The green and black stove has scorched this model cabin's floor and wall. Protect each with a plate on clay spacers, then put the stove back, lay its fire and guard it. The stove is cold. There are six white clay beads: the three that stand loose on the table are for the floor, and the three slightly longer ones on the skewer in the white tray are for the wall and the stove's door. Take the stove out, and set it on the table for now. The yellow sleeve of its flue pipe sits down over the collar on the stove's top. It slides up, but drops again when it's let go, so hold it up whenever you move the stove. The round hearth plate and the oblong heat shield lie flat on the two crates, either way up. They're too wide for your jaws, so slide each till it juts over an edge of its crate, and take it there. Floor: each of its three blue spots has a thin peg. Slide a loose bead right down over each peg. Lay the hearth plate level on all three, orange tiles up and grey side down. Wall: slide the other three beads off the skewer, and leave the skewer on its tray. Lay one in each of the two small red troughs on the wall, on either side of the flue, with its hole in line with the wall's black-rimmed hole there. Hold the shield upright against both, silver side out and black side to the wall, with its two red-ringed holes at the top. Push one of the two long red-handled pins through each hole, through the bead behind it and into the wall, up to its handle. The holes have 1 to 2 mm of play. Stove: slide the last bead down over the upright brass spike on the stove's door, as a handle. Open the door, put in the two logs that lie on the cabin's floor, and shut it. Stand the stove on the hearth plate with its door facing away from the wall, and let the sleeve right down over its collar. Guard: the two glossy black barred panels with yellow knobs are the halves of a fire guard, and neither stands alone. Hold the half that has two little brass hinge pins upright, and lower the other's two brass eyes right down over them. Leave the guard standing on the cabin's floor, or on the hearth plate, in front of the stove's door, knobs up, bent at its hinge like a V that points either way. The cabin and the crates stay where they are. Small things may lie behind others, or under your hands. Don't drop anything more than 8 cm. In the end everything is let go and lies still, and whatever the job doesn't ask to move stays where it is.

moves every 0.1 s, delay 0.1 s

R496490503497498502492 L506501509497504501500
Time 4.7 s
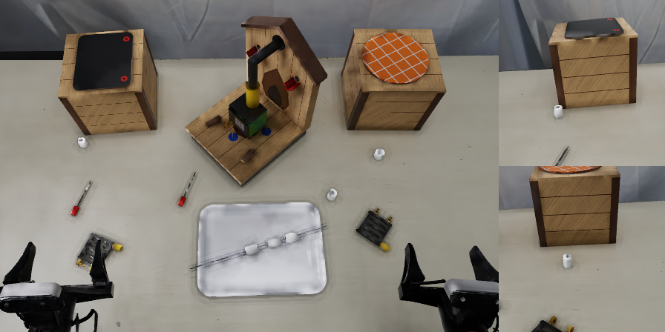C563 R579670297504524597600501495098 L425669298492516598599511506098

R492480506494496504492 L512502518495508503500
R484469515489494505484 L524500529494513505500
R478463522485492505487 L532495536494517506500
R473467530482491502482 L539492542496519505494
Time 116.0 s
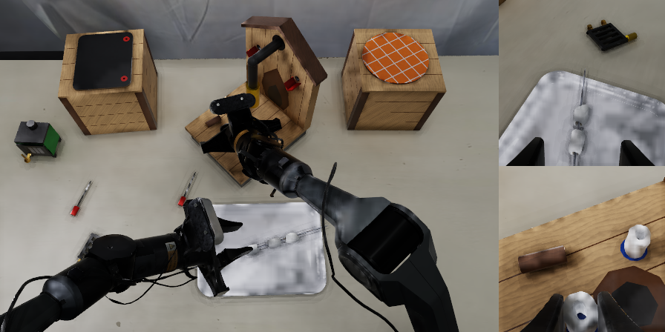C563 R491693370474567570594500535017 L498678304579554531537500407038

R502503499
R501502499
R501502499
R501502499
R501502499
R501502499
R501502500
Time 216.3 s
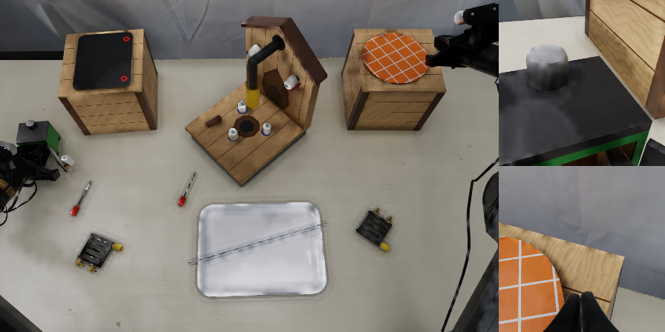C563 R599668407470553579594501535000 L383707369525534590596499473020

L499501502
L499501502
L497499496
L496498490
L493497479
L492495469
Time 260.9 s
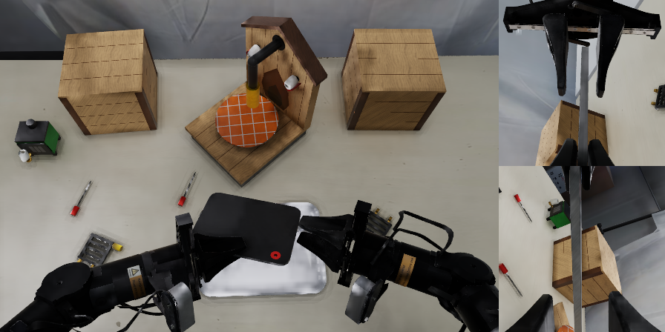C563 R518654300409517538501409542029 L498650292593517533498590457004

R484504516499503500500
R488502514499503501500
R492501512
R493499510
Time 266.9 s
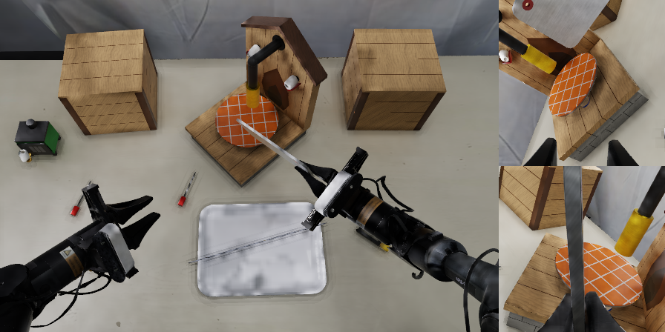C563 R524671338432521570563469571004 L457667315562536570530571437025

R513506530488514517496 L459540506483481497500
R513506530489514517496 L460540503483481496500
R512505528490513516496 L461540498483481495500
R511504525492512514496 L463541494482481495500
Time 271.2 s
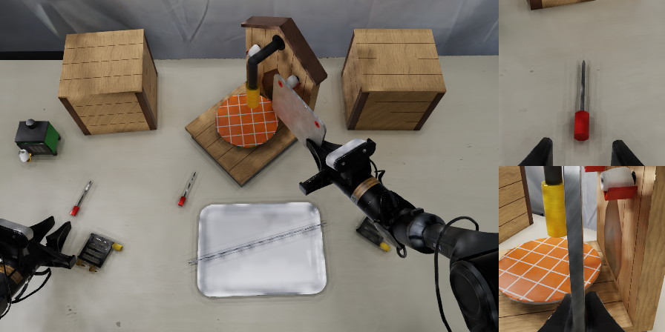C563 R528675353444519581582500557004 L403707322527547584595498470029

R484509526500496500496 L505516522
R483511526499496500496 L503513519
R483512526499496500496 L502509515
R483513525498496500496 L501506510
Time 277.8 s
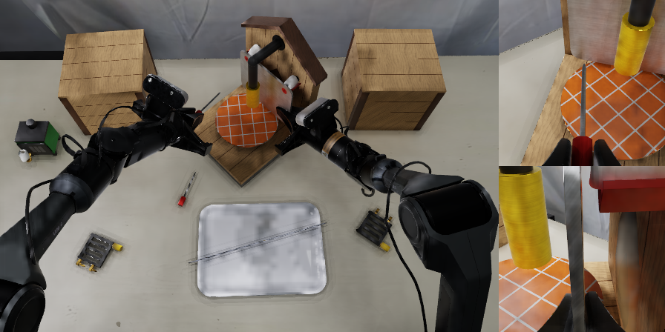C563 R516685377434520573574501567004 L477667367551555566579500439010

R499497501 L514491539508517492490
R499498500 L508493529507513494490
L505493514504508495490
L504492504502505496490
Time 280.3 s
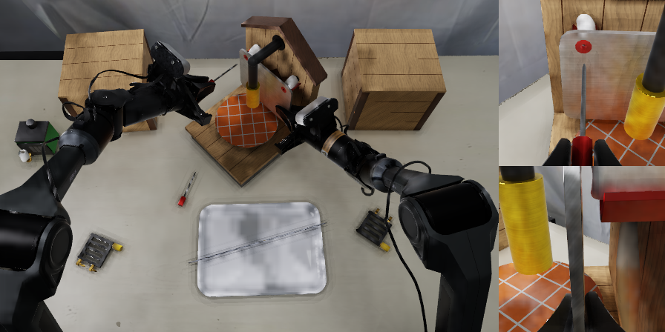C563 R516684377434519572574500567004 L481666379565546560568500427010

L500498499
L500498499
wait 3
R500499500 L502498502
R500498500 L504498504
R500498500 L506498506
R500497500 L507500507
R500497501 L507505507
R500497501 L508507507
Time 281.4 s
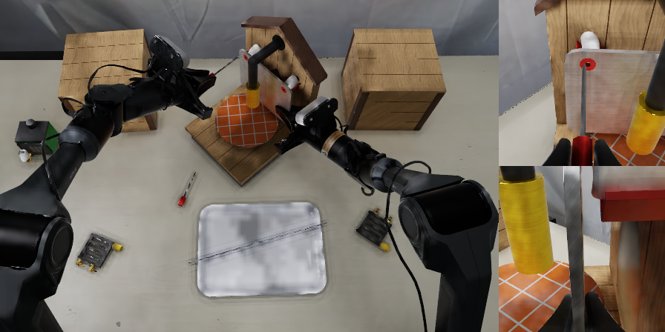C563 R516684377434519572574501568004 L482663381566544561568499427011

R500497501 L506507505
R500497501 L504507503
R500497501 L502507502
R500497501 L501507502
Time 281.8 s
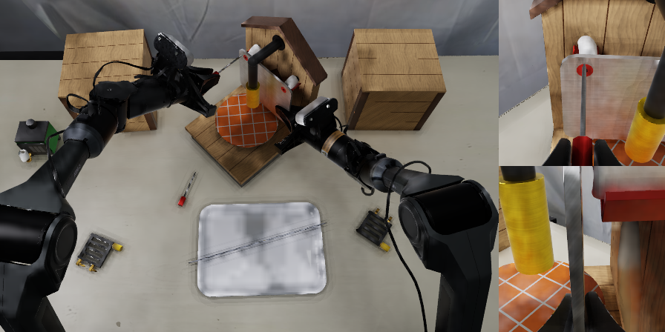C563 R515684377434519572574501568004 L483663381566544561568499427011

R501497501 L501507502
R501498500 L501507502
L501506502
L500504502
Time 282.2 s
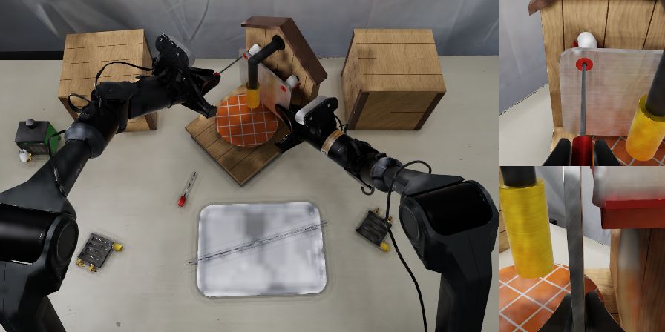C563 R515683377433519572574501568004 L483665382566545560568499427011

L500502501
L500502501
L500502501
L500502501
L500502501
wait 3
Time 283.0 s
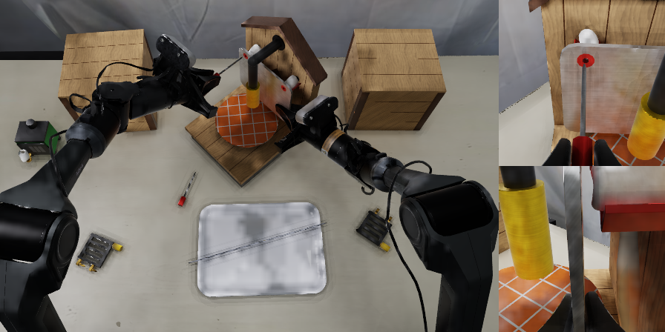C563 R516683377434519572574500568004 L483665382565545561568499427011

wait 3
L501500500
L503500501
L504500501
L503500502
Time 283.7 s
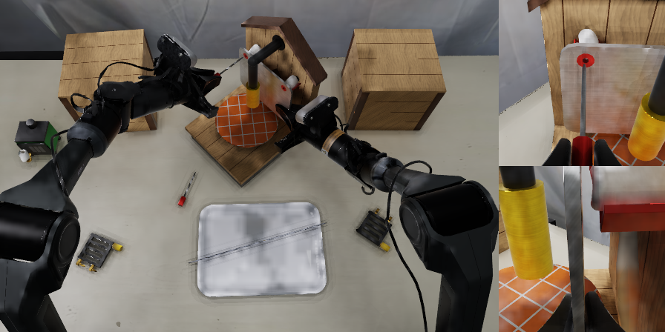C563 R516683377434519572574500567004 L484665382565546561568500427011

L503500503
L503500503
L503501503
L504501503
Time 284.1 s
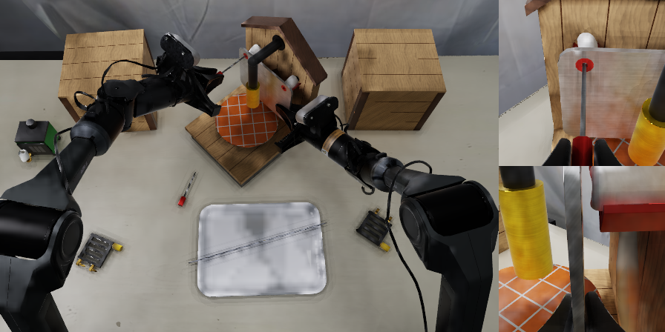C563 R516683377434519572574500567004 L485665383565546561568500427011

L504500503
L503500503
L502500502
hold
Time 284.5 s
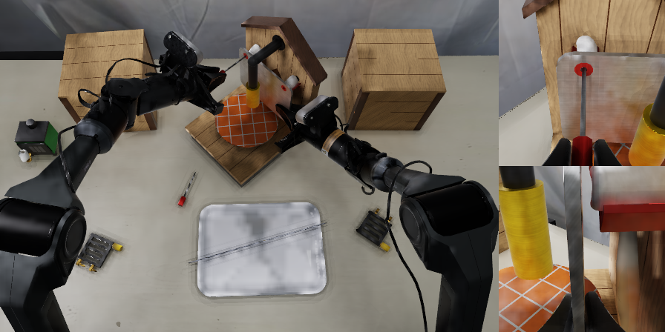C563 R516683377434519572574500567004 L486665384565546561568500427011

hold
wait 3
L503500502
L505500503
L507500504
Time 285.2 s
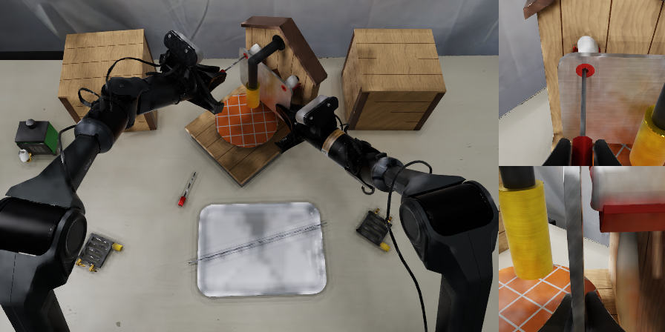C563 R516683377434519572574501567004 L486665384565546560568500427011

L509500504
L508500504
L504500502
hold
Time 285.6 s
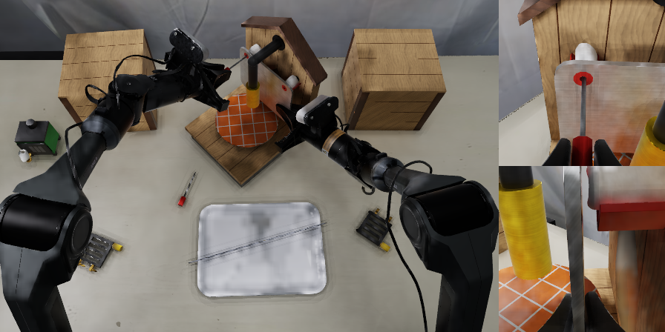C563 R516683377434519573574501567004 L488666386565546561568499427011

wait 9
L502500502
L506500505
L508500508
L510501509
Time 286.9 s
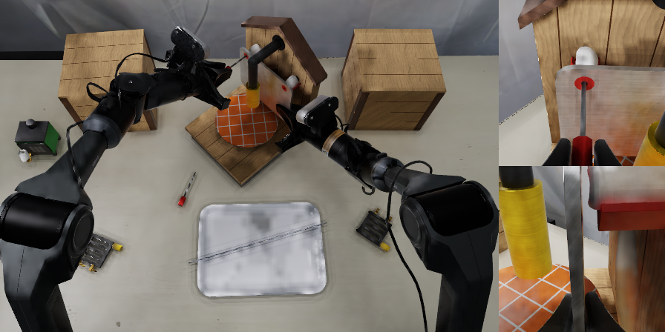C563 R516683377434519573574501567004 L489665387565546561568500427011

L511501509
L511501509
L508501506
L505502503
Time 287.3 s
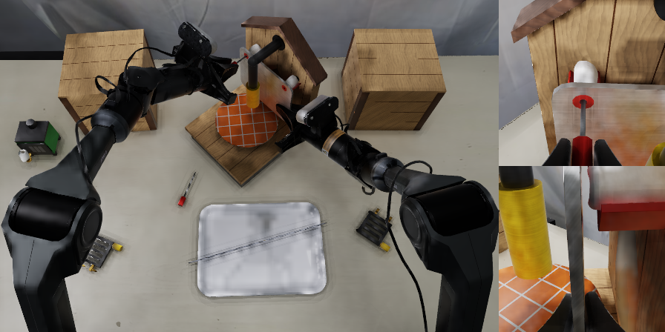C563 R516683377434519573574501567004 L492665390566546560568500426011

L503502501
L502501500
L502501500
L502501501
L502501501
L502501500
L502501500
L502501500
L502502500
L502502500
L502502500
L502501500
L502502500
L502501501
L502501501
L505501503
L508501506
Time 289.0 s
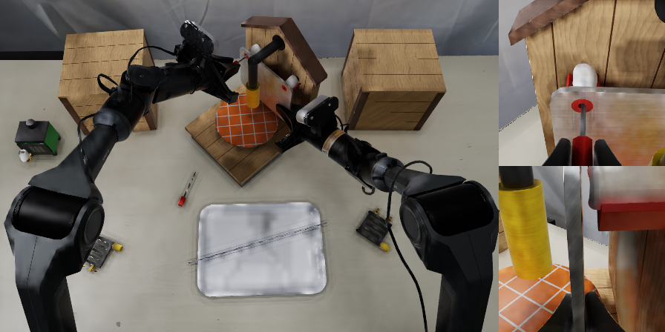C563 R516683377434519573574501567004 L493666390566546560568500426011

L510501508
L511501509
L510501508
L509502507
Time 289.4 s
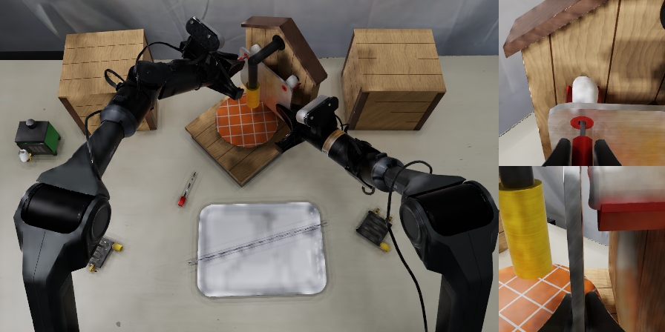C563 R516683377434519573574501567004 L496666393566546560568500426011

L507502505
L506502505
L505502503
L504502502
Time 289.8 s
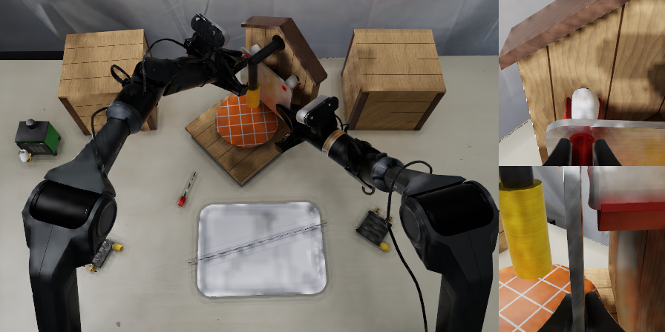C563 R516683377434519573574501567004 L497666394566546560568500426011

L503502501
L503502501
L502502501
L502502501
L502502501
L502502501
L502502501
L502502501
L502502501
L502501501
L502501501
L502501501
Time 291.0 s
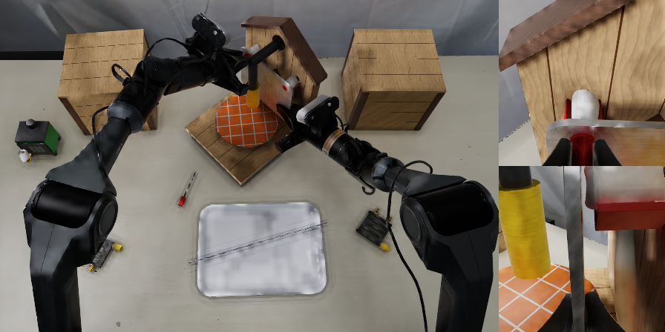C563 R516683378434519573574501567004 L497666394566546560568500426011

L502501501
R500500501 L502502501499500500514
R501500501 L502501501500500500514
L502501500500500500510
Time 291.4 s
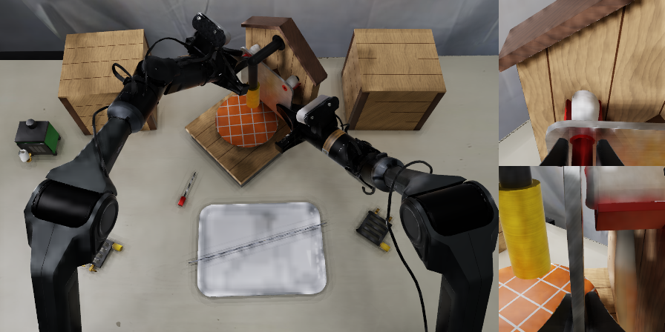C563 R516683377434519573574501567004 L497666395565546560568499427022

L502501498
L502501498
L502501498
L495501492
L488501485
L482500478499500501500
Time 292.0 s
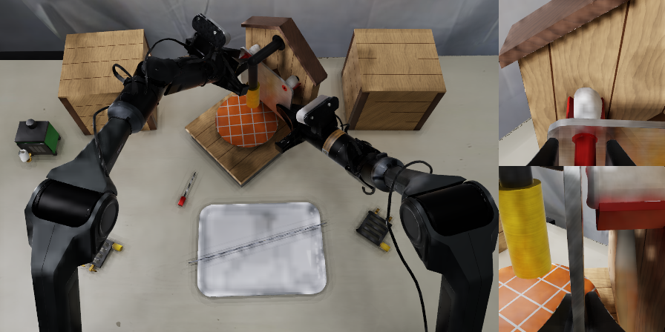C563 R516683377434519572574501568004 L497668393566547559567499426023

L477494476500498501500
L476491468500494504500
R501500502 L477493460499491507500
L476502451498486510505
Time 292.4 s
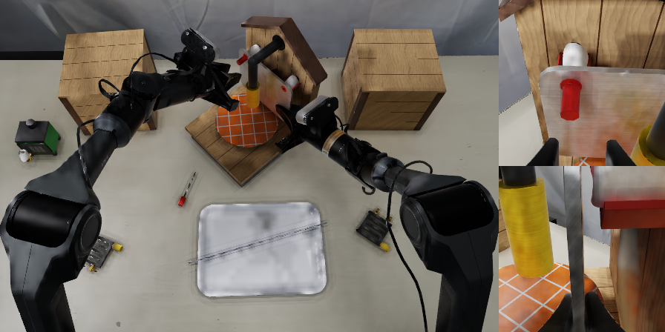C563 R516683377433519572574501568004 L490667383560551561571500430023

L477511444496483511505
L475525442496482511505
L473533445497482509500
L470539450499483507500
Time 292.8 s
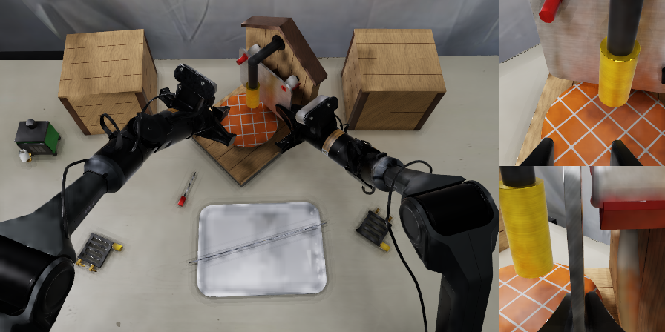C563 R516683377433519572574500568004 L484674364542560568582507444029

L468541454500484506500
L466541458502486504500
L466540459504488502500
L467539460506491499500
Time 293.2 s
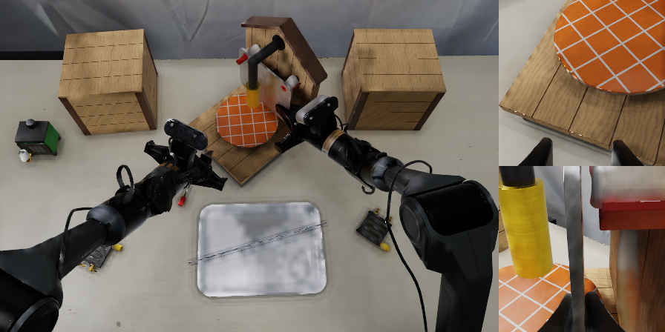C563 R516683377433519572574500568004 L474690349525564573590512458029

L467537459507492497500
L469532458507495492500
L471530456506497489500
L479521462504499488500
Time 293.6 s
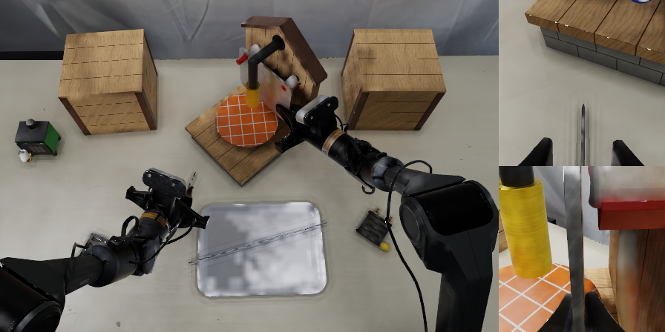C563 R516683378434519572574501568004 L463702334523558578594509466029

L485512469503500487500
L492504483502500491500
L496501491501501495500
L497500495
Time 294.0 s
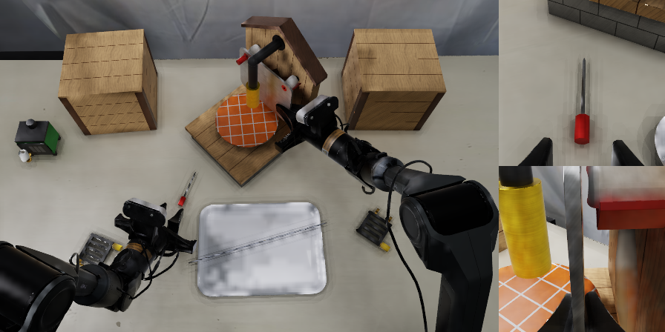C563 R516683378434519572574501568004 L460705328529553580594500466029

L496501495
L496502494
L496502495
L496502495
